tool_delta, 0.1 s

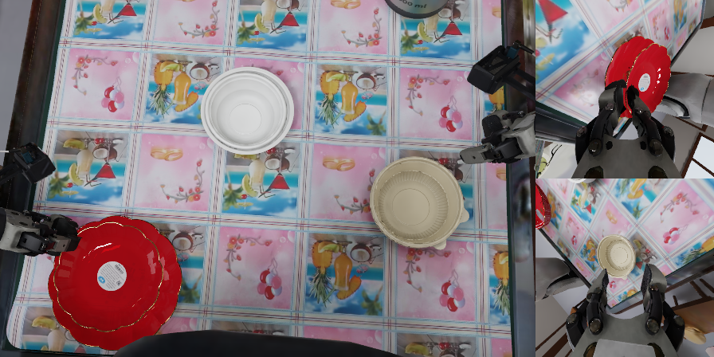R 300 851 270, -52 85 8, 69 36 62, 59. L -298 935 145, 69 72 -6, 61 -63 -49, 2. Camera 1020, 0 97 25, 100 0 0

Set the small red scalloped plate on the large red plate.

R500500500500500500501 L497501500500499501498
